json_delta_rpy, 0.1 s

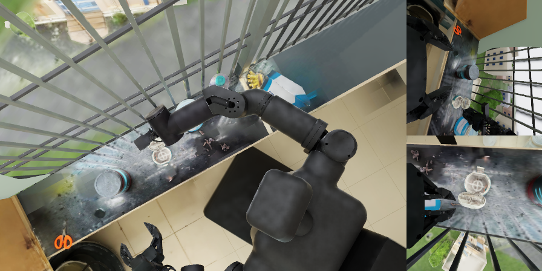R 490 -33 35, 0 1 -100, 93 -36 0, 24. L 375 349 230, 79 -19 -59, -26 -97 -4, 103. Camera 286 9 1407, 5 -8 -100, -85 -53 0

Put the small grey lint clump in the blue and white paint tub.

{"right": {"position": {"x": 0.6, "y": 0.2, "z": -5.2}, "grip": 0.24}}
